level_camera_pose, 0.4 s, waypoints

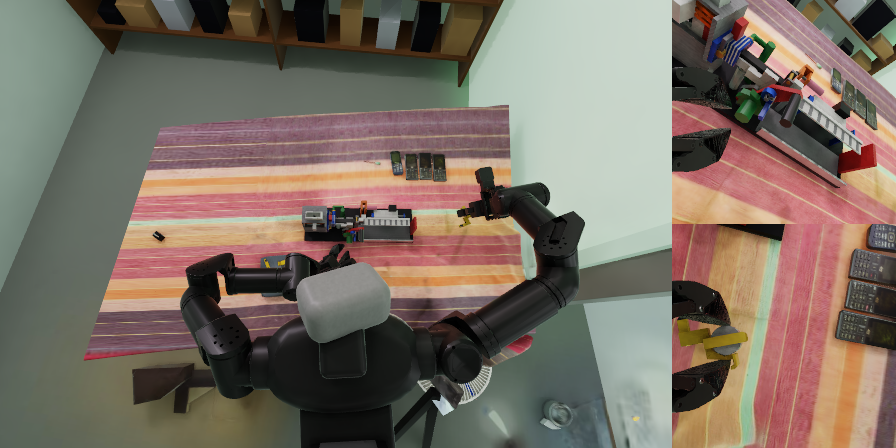R 485 1194 413, -3 98 22, 98 -1 18, 39. L 14 1194 269, 36 67 65, 54 42 -73, 22. Camera 1286, -1 96 30, 100 2 0
R621798353497598522598499518039 L503799317536567565554542427022

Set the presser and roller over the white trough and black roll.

R621758353497598522598499518000
